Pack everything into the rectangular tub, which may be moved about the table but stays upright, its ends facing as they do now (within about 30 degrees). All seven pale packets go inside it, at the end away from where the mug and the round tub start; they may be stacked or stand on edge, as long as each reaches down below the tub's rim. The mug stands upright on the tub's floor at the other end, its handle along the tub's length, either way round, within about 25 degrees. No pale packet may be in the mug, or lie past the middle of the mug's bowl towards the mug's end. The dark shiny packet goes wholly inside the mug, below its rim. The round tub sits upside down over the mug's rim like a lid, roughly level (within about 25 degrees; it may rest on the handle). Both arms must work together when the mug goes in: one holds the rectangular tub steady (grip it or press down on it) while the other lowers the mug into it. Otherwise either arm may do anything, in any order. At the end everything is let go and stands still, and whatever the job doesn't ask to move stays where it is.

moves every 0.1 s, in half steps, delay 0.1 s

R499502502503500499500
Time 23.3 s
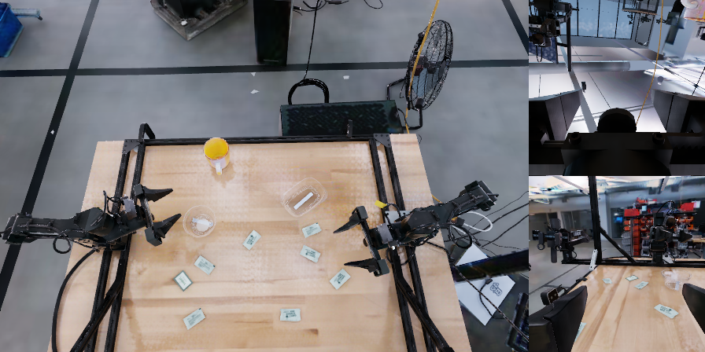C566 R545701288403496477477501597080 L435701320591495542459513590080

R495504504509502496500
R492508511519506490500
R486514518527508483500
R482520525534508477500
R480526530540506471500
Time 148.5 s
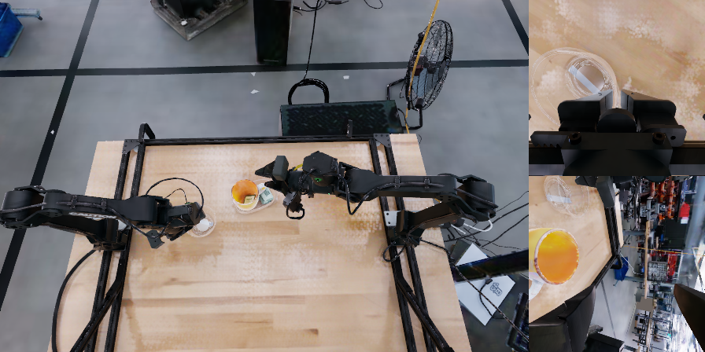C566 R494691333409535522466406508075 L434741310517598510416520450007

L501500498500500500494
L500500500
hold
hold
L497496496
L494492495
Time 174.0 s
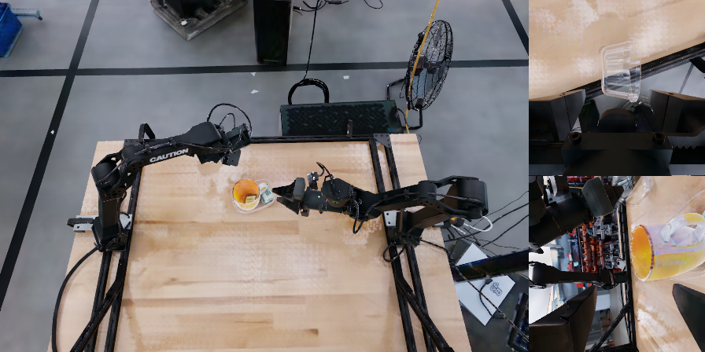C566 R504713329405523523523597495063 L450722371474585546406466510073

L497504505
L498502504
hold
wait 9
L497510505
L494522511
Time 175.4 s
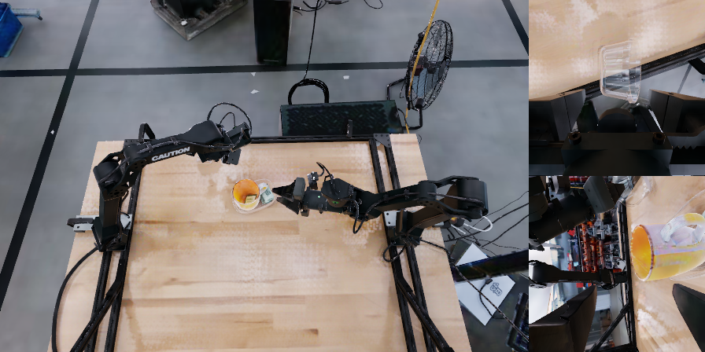C566 R504713329405523523523597495063 L449723372473585545406466509073

L491528513
L491526513
L494518511
L495520509
L493522512
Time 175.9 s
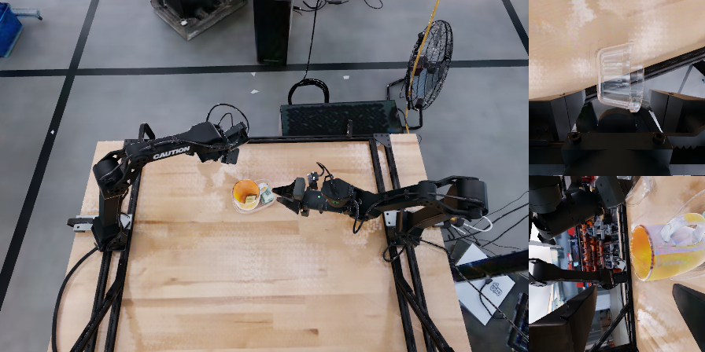C566 R504713329405523523523597495063 L447729375473585545406466509073

L493526514
L494518511
L495518509
L494520508
L495514506
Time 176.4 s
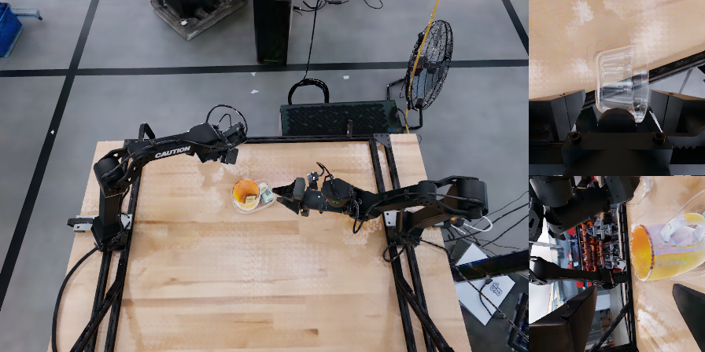C566 R504713329405523523523597495063 L446734378473585545406466509073

L498504504500498500495
L502500501500500500495
L502500501500500500490
L500500500500500500490
L500500500500500500490
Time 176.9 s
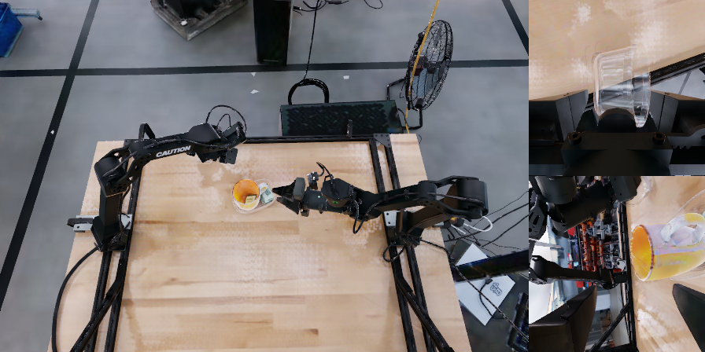C566 R504713329405523523523597495063 L445735378473585545407466509062

L500500500500500500490
L500500500500500500490
L500500500500500500490
L500500500500500500490
L500500500500500500495
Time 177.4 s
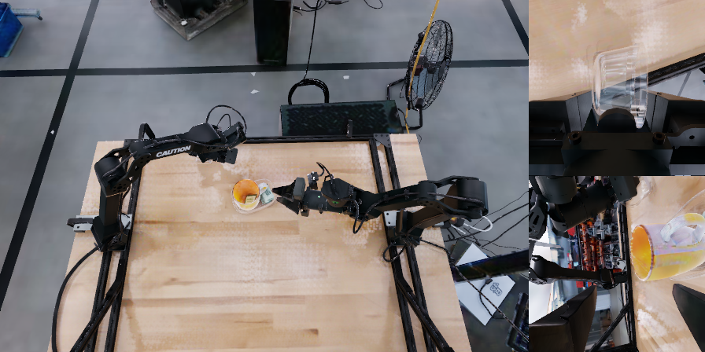C566 R504713329405523523523597495063 L445735378473585545407466509052

L500500500500500500495
L500488500500500500495
L498476499500500500505
L500480500
L501480498
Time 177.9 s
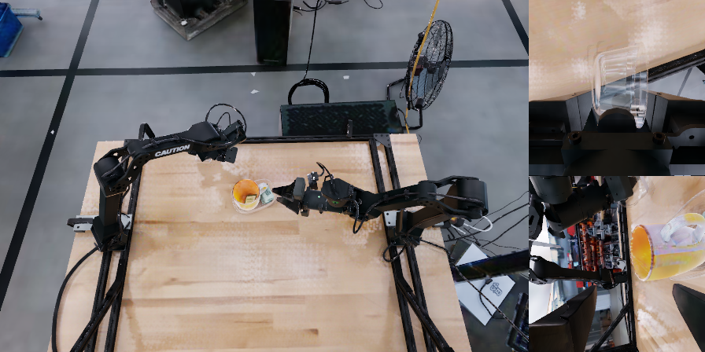C566 R504713329405523523523597495063 L445732378473585545407465509052

L500476496
L500470491
L499470493
L501472494
L499484497
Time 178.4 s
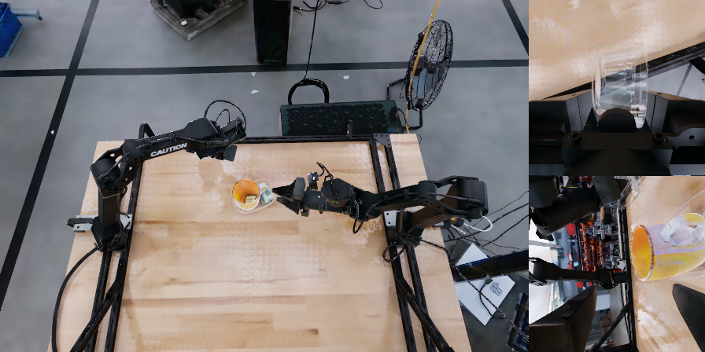C566 R504713329405523523523597495063 L445726377473585545407465510052

L500494500
hold
hold
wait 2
R498496508499492502516 L500488496499500493490
R497494514500486504516 L498478495498498487490
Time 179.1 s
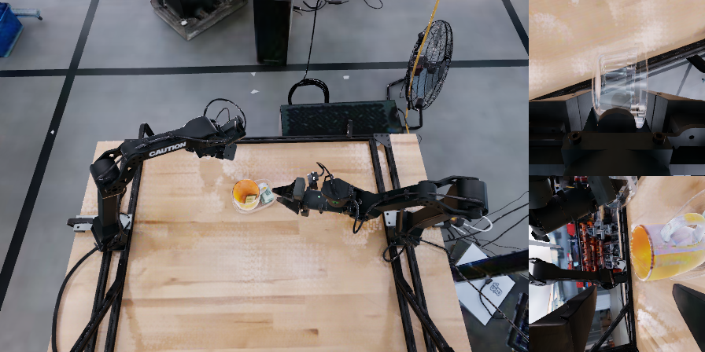C566 R504713330405523522523597495070 L445724376474585545406466509052

R494492515501482507510 L499470493499498484490
R494492511501484507500 L500476496500500487490
R497494510500486504500 L502476492499500484490
R496494507500488504500 L503474490498500478490
R495494509500488504500 L503472490498500474490
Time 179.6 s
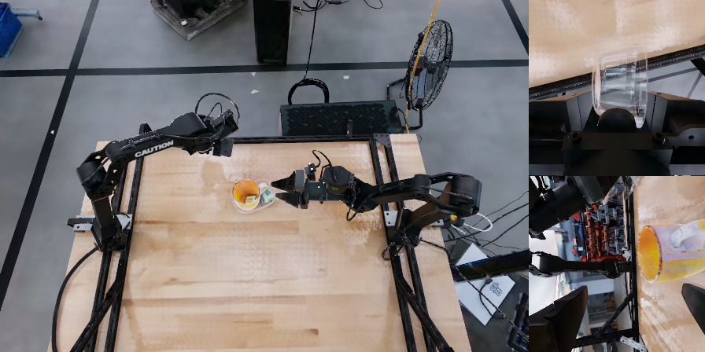C566 R503712333402519509518598496079 L446718374486589544402481508052

R497496505500492504500 L501480494499500484490
R499496506501492503500 L502482492499500484490
R496496507501490503500 L505478487498500478490
R497496510500490504500 L505474487498500474490
R497494510502488505500 L508476484499500472490
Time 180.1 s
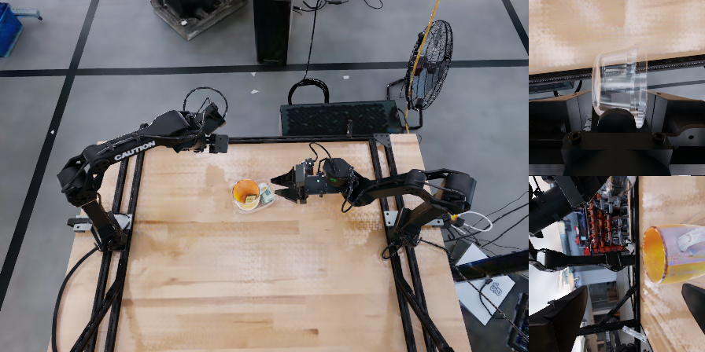C566 R502711335401515501515599497079 L447712372503591542400499508052

R497496510502488505500 L509476482499500472490
R495494509500488504500 L507480483498500474490
R497496510500490504500 L509480482498500474490
R497494510500488504500 L510482481497500471490
R498494508500488504500 L512484481497500476490
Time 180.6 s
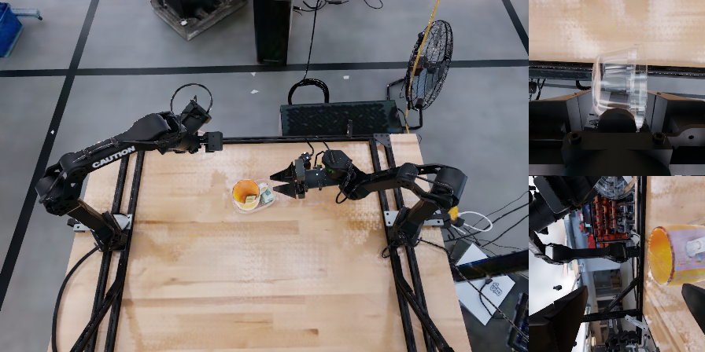C566 R502710337401511491511599499079 L449707368524588541403523507052

R496496507500488504500 L512486481497500476490
R497496510500488504500 L513486480499500472490
R497494510500490504500 L513488480498500474490
R498496508500490504500 L514488478497500476490
R498496508500488504500 L515490476498500474490
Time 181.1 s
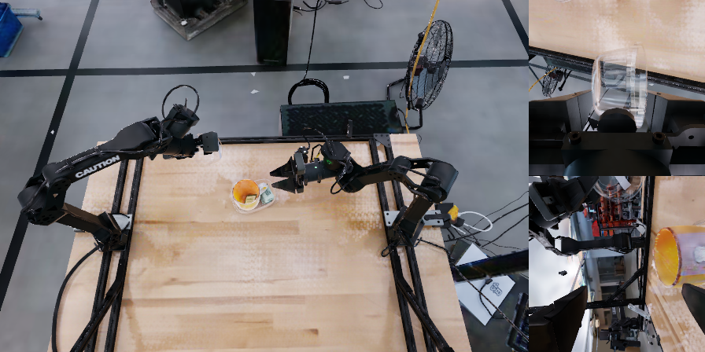C566 R501709339402507482508600499079 L452704363542582539410543506052

R497496510500488504500 L514492478498500474490
R495492513502484505500 L517492477498500474490
R496492516501480507500 L519494476498500474490
R495490518500478509500 L518496475498500474490
R497494510500486504500 L517496477498500474490
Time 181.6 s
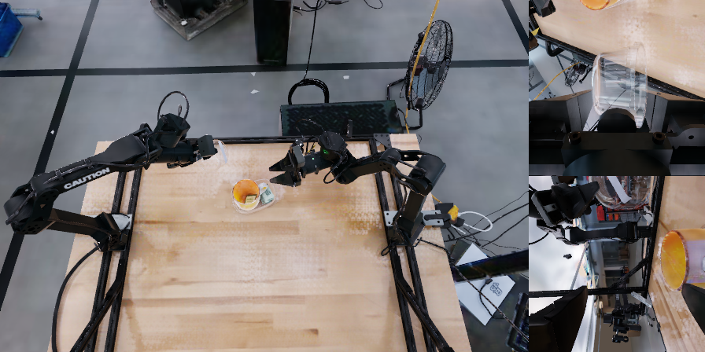C566 R500707343405501467502600499079 L456702357559571538422563504052

R499496502 L518498475497500476490
L519498476498500474490
L513498484499500484490
L512498486499500484490
L515500481499500481490
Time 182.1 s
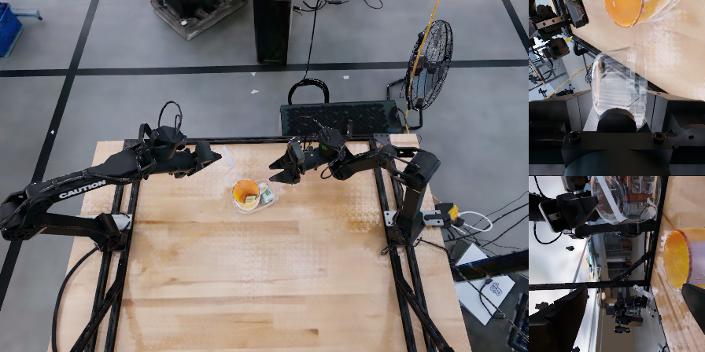C566 R500707343406501465502600499079 L460702352571560537434575503052

L519502476499500477490
L514498482498500483490
L513502484498500483490
L515504481499500481490
L519504476499500477490
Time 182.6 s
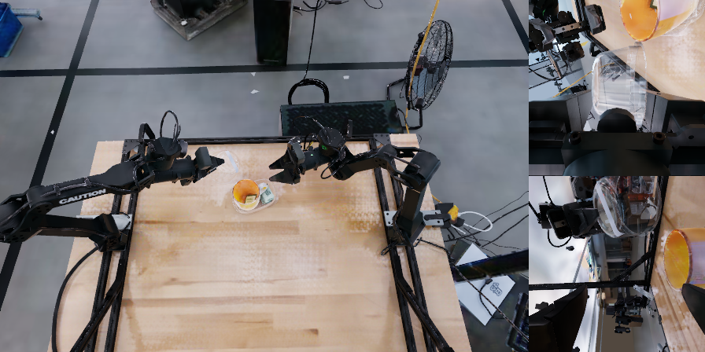C566 R500707343406501465502600499079 L464703348580547537449586501052

L516502482499500481490
L516502483498498483490
L516504482499498481490
L518506478498500478490
L516506482499500481490
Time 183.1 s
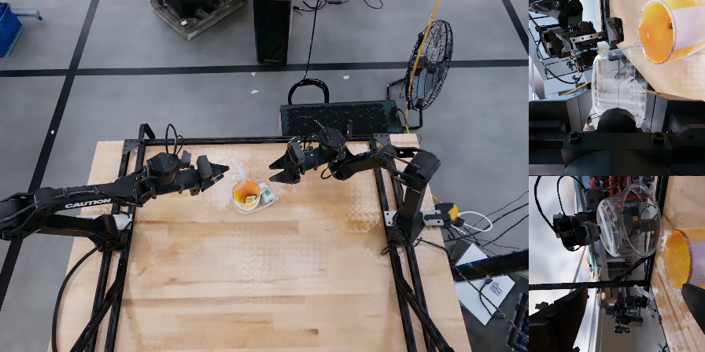C566 R500707343406501465502600499079 L469704342587533537464593500052

L515506485499500484490
L515506485499500486490
L513506484498500487490
L511504488498500487490
L510504489499500488490
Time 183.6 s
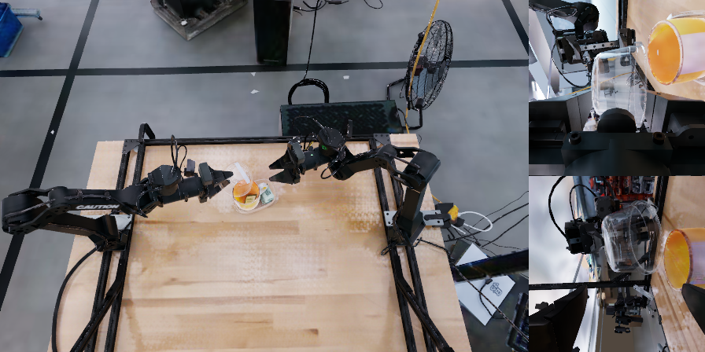C566 R500707343406501465502600499079 L472705339590523537476597498052

L509504491499498488490
L506504492499500493490
L506504492498500495490
L506504492499500493490
L506504492499500493490
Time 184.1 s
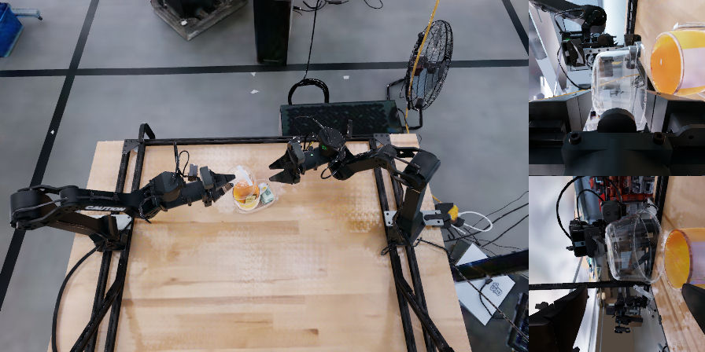C566 R500707343406501465502600499079 L475706337592517537483598498052

L505502496499500493490
L505502494
L504504493498500495490
L505504494499500493490
L505504494499498493490
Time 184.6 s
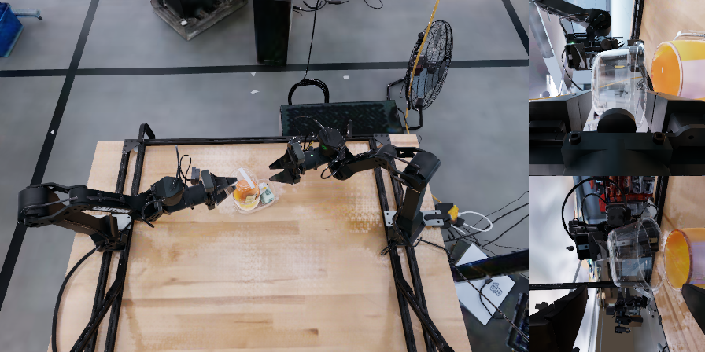C566 R500707343406501465502600499079 L476707335592512537488599497052

L505504494501500494490
L505504494500500496490
L505502494498500495490
L505502494499498493490
L504502497
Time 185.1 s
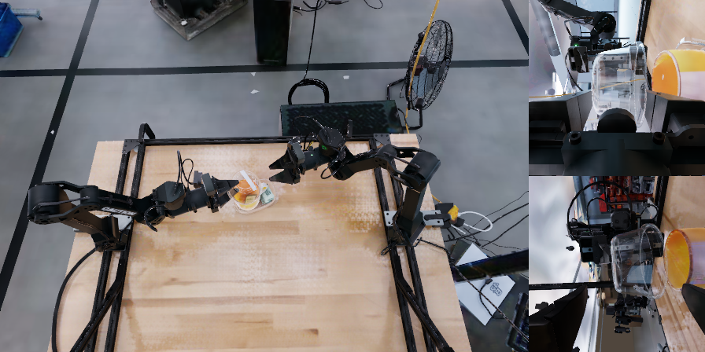C566 R500707343406501465502600499079 L478707334593507537494600497052

hold
hold
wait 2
R490500493 L498500499502500496490
R482498486 L498498499503500495490
R479496484 L498496499502500492490
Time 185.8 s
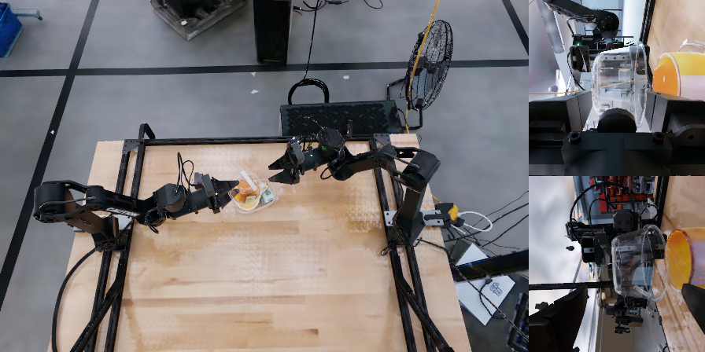C566 R498707342406501465501600499079 L478707334593504538497600498052

R482498486 L500496500502500492490
R482498491 L500498500503500495490
R481500492 L500498500503500495490
R482500495 L498496499503500495490
R485500494 L498498499503500495490
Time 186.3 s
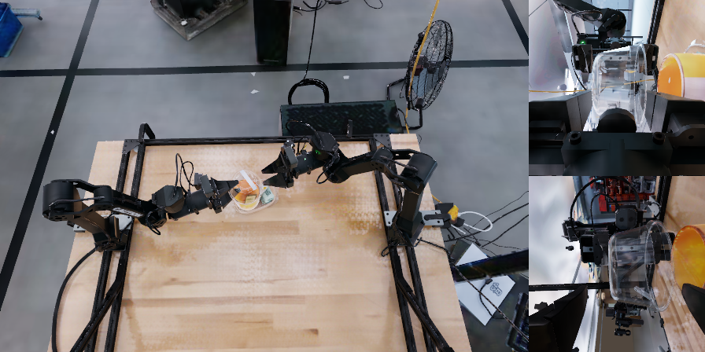C566 R494706339406501465502600499079 L478706334593498538502600500052

R487500495
R488500496 L500500500501500498490
R488500498
R490500497
R490500497
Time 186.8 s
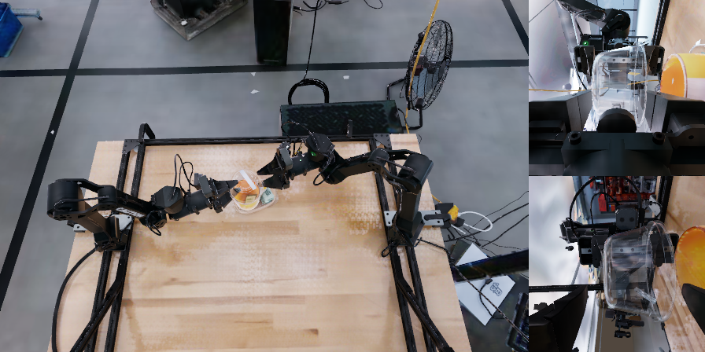C566 R491706338406501465502600499079 L478706334592496538504600501052

R490502497
R492500498
R492500498
R490500497
R490502497499500502500
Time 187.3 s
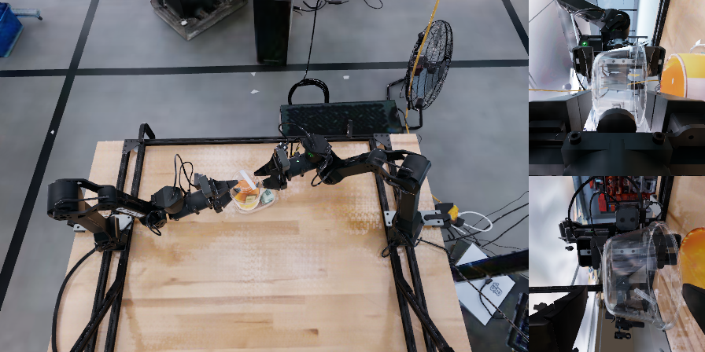C566 R489706337406501465502600499079 L478706334592496538504600501052

R490500497
R491500495
R490500497
R492500498
R496502500500500500491
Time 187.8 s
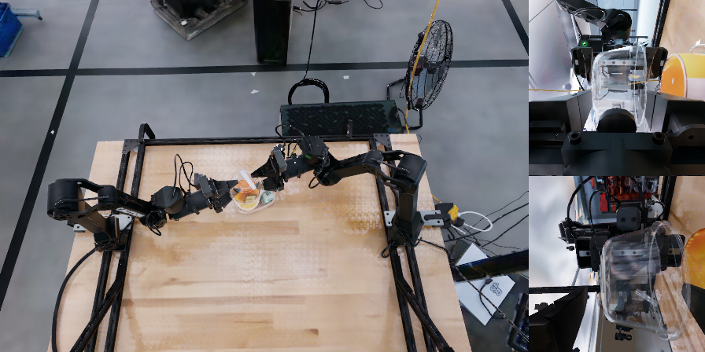C566 R487706336406500465501600499079 L478706334592496538504600501052

R498500499500500500491
R498500499500500500482
R500502500500500500482
R500502500500500500482
R500500500500500500483
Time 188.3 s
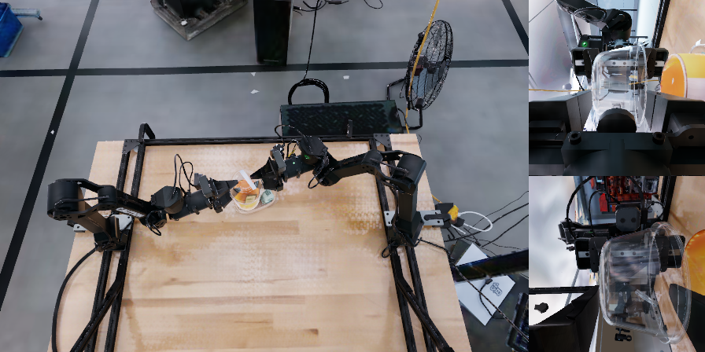C566 R487706337406500465501600499053 L478706334593496538504600501052

R499500502500500500488
R500502500501500498489
R500502500501500498491
R500502500500500500491
hold
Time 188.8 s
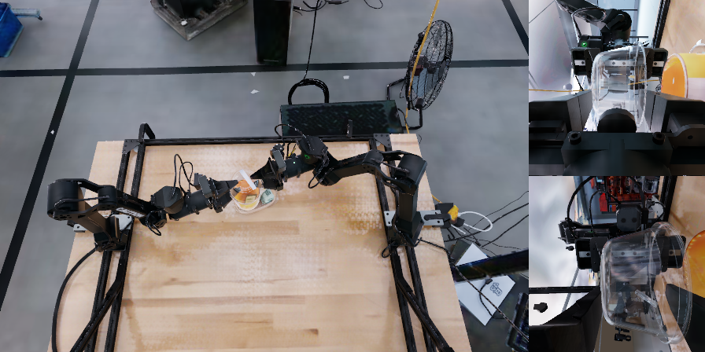C566 R487706337406501465501600500051 L478706334592496538504600501051

hold
hold
hold
L498500499501500498520
L500502500500500500520
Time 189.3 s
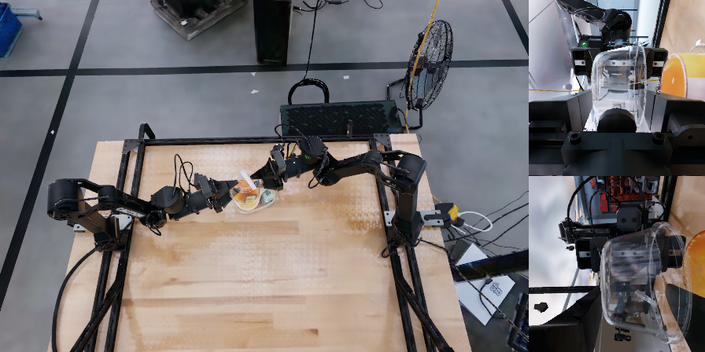C566 R487706337406501465501600500052 L478706334592496538504600501055

L500500500500500500514
hold
hold
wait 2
L489500494
L478500491
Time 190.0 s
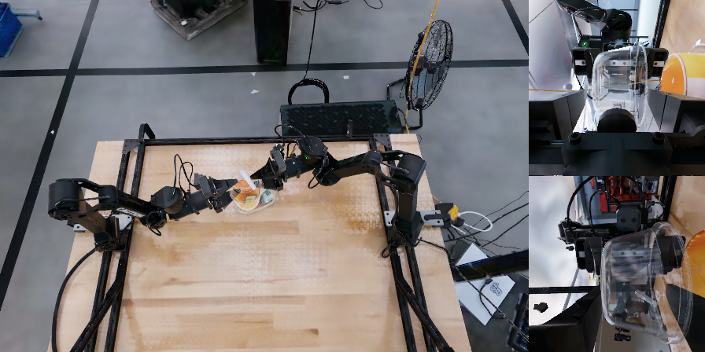C566 R487706337406501465501600500052 L477706334592496538504600501069

L473502488
L473502488
L472500490
L472500490
L472500490
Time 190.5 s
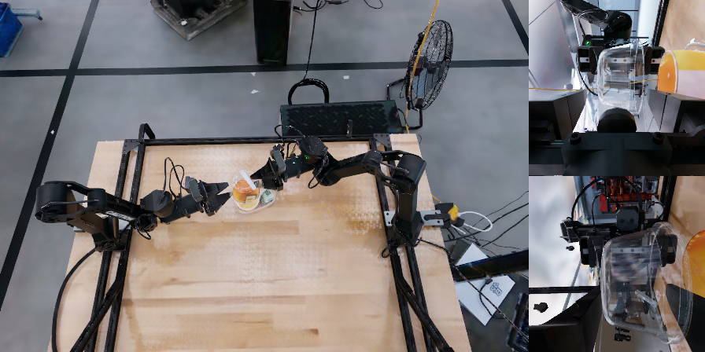C566 R487706337406501465501600500052 L471706331593495537505600501069

L473500488
L473500488
L480508492511502508491
L487518495524504519491
L493522496531506523494
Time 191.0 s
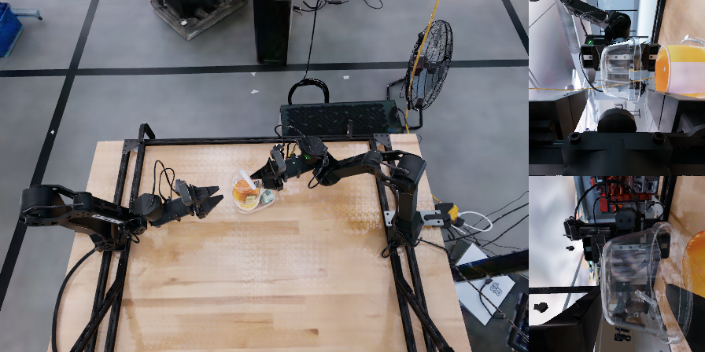C566 R487706337406501465501600500052 L464707328593497536500600509062

L496522495533506524500
L495524497531504523500
L495522497532504521500
R500500500501500498490 L496524498532506521500
R498502499 L498524499531506523500
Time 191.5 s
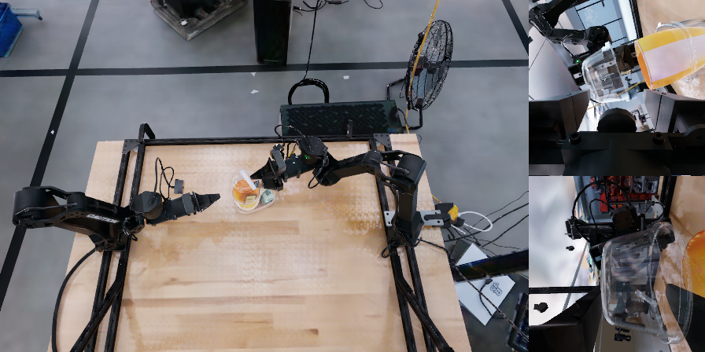C566 R487707337406501465501600500052 L463712327595506531482592536061

R498502499500500496490 L498526499531506523500
L499524497532506521500
R497502501503500495490 L500522500532504521500
R496500503504500493490 L502524501531504523500
R497502501504500493490 L504526500533506524500
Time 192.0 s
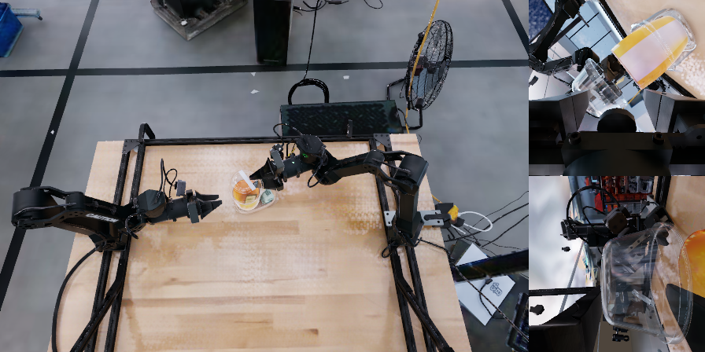C566 R486707337406506465506600501052 L463718327594517529469574560061

R497502501504500493490 L506522501532506521500
R498502499503500495490 L505522503532504521500
R498500499503500495490 L507522504531504523500
R498502499 L507522504531504523500
R498502499502500496490 L509520505531504523500
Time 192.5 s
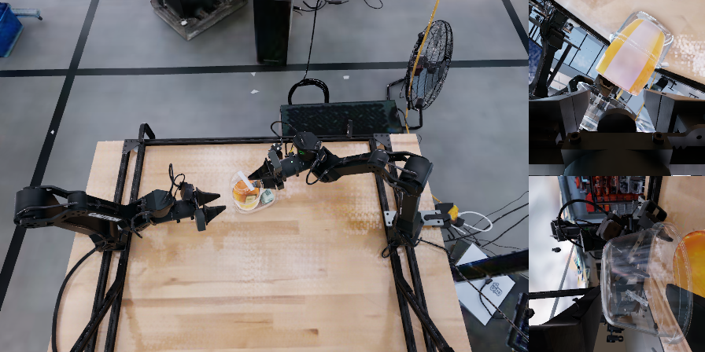C566 R486708337407511465511599503052 L464724328592527530461548578061

R497502501503500495490 L508518506532504521500
R497502501502502492490 L511516506532506521500
R496502500502500492490 L512514507532506521500
R497502501504500493490 L512514507531504523500
L506510505519502515500
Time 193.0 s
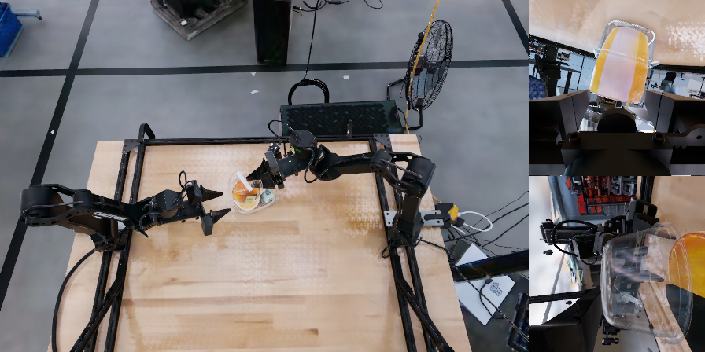C566 R485708337408517466517599505052 L467727329588535533459517590061

R498500499502500496490 L506506505518502514500
R497500501502500496490 L511506506519504515500
R497500501502500496490 L510506503519504512500
R498502499502500496490 L509506505509500505500
R497502501501502494490 L509504505
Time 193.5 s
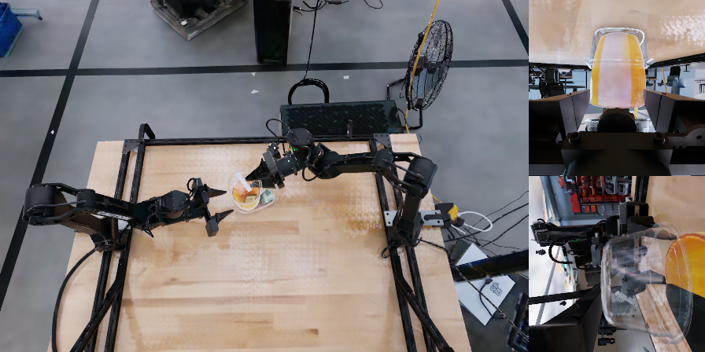C566 R484709337408521466520598506052 L469729330585538536461501592061

L511502506
L506502505
L507500504
L507502504
L508502502
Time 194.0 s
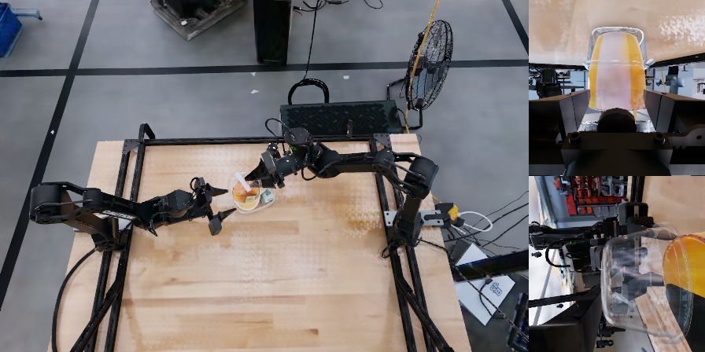C566 R484709337408523467522597506052 L471729331585538537460501592061

L509500505
L509500505
L509500505
L508500502
L507502504
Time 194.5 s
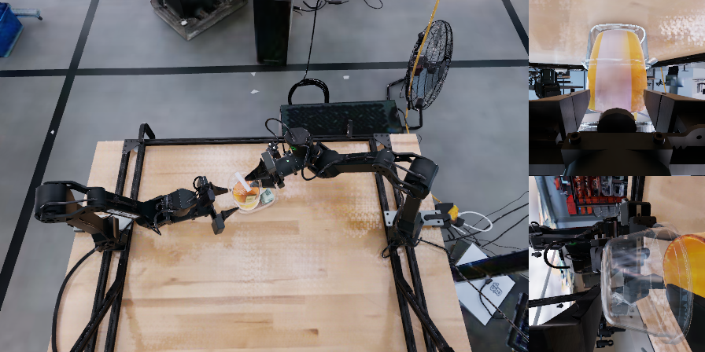C566 R484709337408523467522597506052 L473730332585538537460501592061

L509500505
L509502505
L506500501
hold
hold
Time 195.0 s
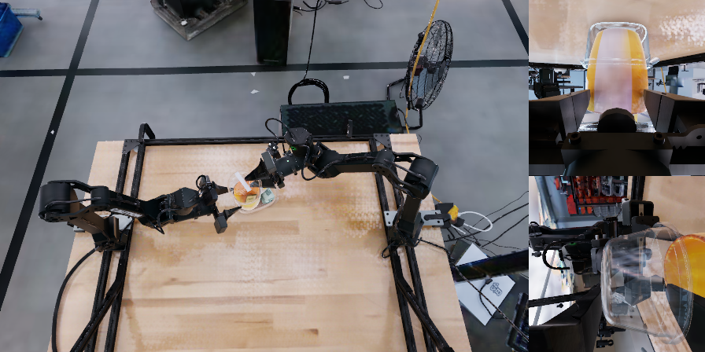C566 R484709337408523467522597506052 L474730332585538536460501592061

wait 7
R498504499
R500510500
R500510500
R500512500
R500512500
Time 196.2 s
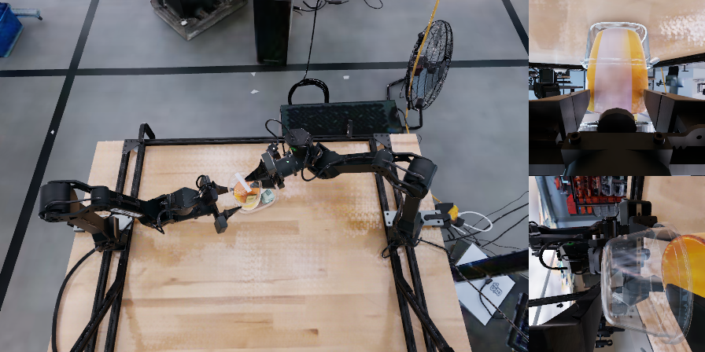C566 R484711337408522467521597507052 L474730332585538536460501592061

R500512500
R500512500
R500510500
R500510500
R500512500
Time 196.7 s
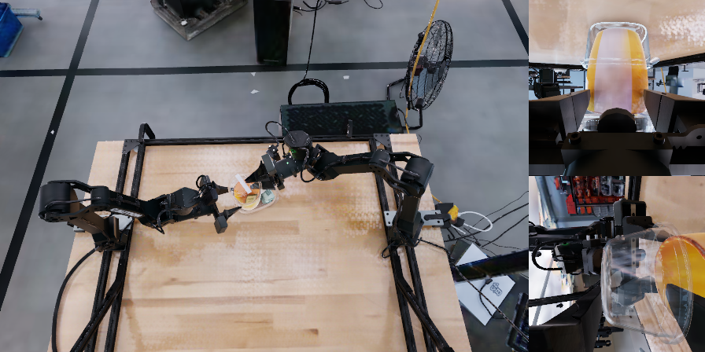C566 R484713337408522467521597507052 L474730332585538536460501592061

R500512500
R499512502
R500508500
R501506498
hold
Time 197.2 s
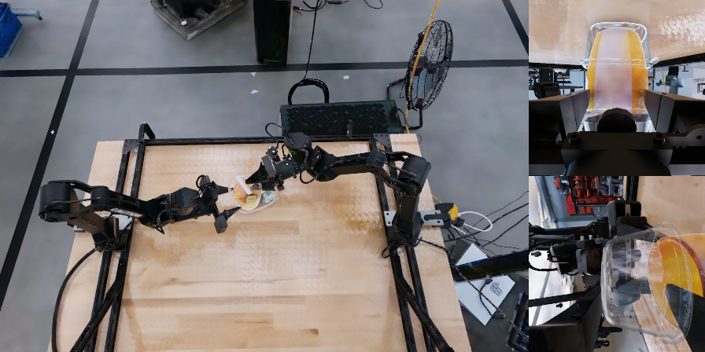C566 R484715337408523467522597506052 L474730332585538536460501592061

hold
hold
hold
R499498502501500498514
R500496500501500498513
R512496504500500500509
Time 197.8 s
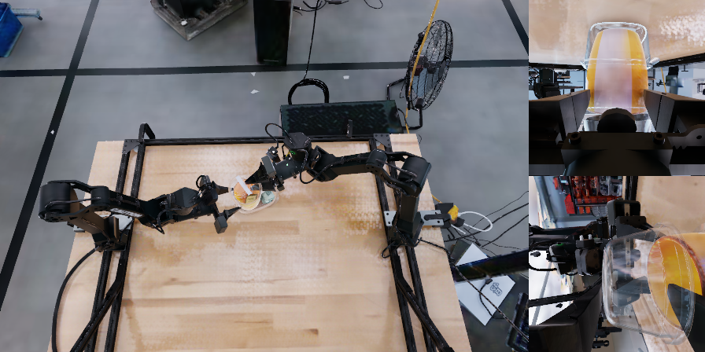C566 R484714337409523467522597507063 L474730332585538536460501592061

R520500508
R519502508
R515500506
R515500506
R517500507
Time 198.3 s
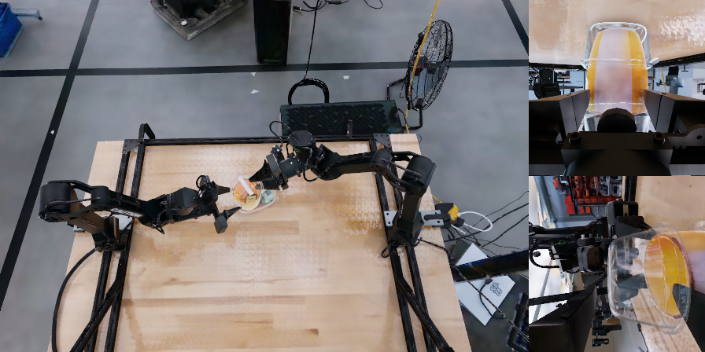C566 R488714338409523467522597506063 L474730332585538536460501592061

R515500506
R514500503
R514500503
R513500505
R511500506
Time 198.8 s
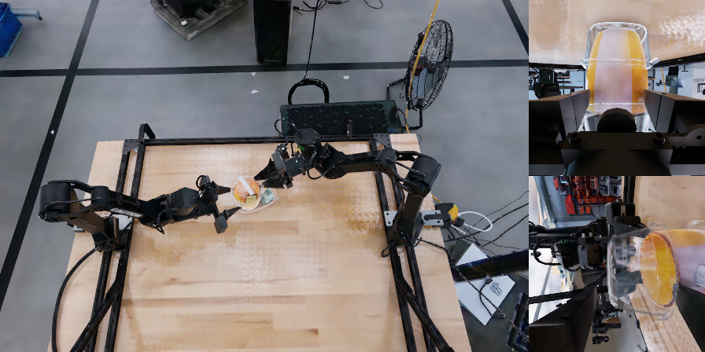C566 R492714339408523467522597506063 L474730332585538536460501592061

R510500503
R510500503
R510500503
R509500505
R510500503
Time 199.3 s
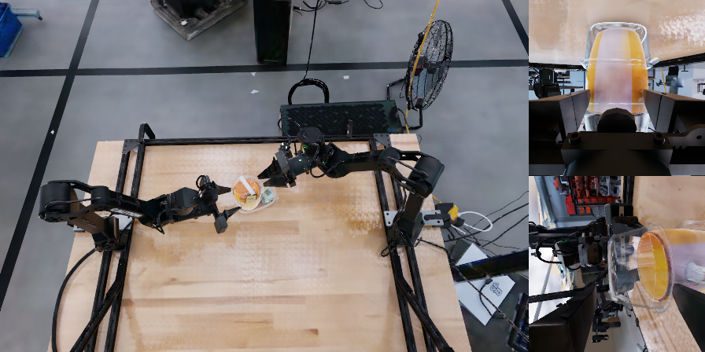C566 R494714340408523467522597506063 L474730332585538536460501592061

R510500503
R510498503
R510500503
R510500503
R508500502
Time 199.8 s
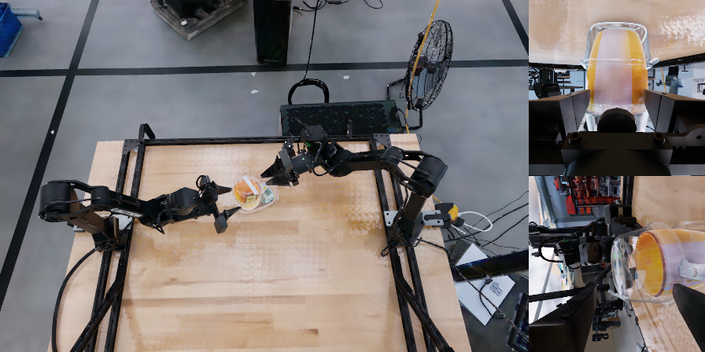C566 R496714341408523467522597506063 L474730332585538536460501592061

R504500500
R502500501
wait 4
R508498502 L500510500
R516496504 L500516500
R521496507 L498522499
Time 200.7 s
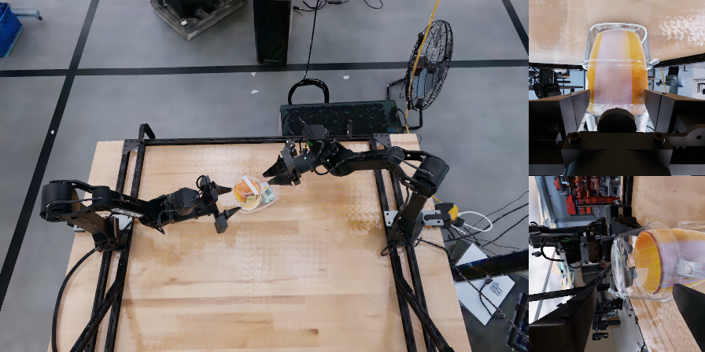C566 R498714342408523467522597506063 L474731332585538537460501592061

R521494507 L498522499
R521496507 L495522497
R521494507 L493520496
R513496505 L485512494
R507498504 L480502492
